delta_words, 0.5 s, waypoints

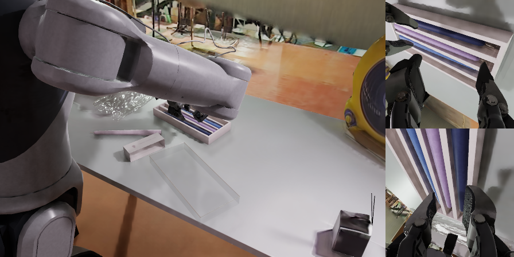R -35 599 953, 15 89 43, -68 41 -61, 33. L -114 568 1032, 44 81 -39, -60 59 55, 60. Camera 665, 0 57 82, 100 0 0

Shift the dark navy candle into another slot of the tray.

R down 1 tipaway 0 open 1 L right 4 down 12 near 6 tipaway 0 open 1
